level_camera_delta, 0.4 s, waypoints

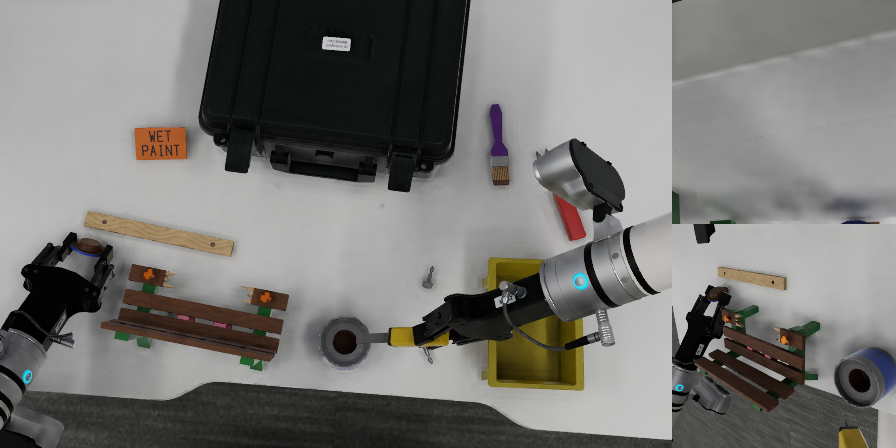R 92 817 87, -73 65 -22, 67 73 -10, 16. L -284 952 194, 29 50 82, -94 0 33, 40. Camera 975, 0 97 23, 100 0 0

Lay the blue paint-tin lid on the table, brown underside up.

R500500500500500500484 L500499501500500500515
